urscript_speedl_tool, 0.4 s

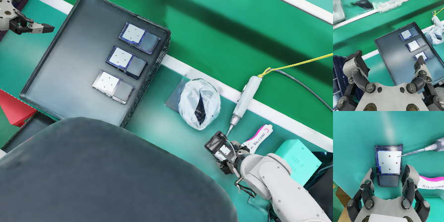R 207 922 0, -22 95 21, 71 1 71, 78. L -318 613 366, 65 59 48, 60 -1 -80, 121. Camera 933, 0 99 17, 100 0 0

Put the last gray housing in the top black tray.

speedl(in_tool([0.001, -0.001, 0.000, 0.00, 0.01, 0.00]), a=5) # right
rq_move(145) # right
speedl(in_tool([0.000, 0.000, 0.000, 0.00, 0.00, 0.00]), a=5) # left
rq_move(0) # left
